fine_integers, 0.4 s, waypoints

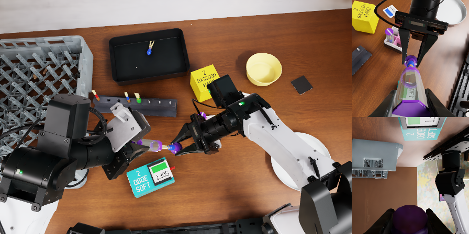R 219 0 181, -23 84 -50, -96 -26 0, 29. L 196 81 317, 25 -66 -71, -87 -47 12, 26. Camera 21 11 915, 36 -2 -93, -8 -100 -1
21943,-22,18053,-18233,13889,10507,2914,19571,8120,31696,21989,-12415,8054,2591

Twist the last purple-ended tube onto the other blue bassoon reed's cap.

21959,-35,18048,-18233,13891,10507,0,19630,7752,31099,21997,-12441,8060,0
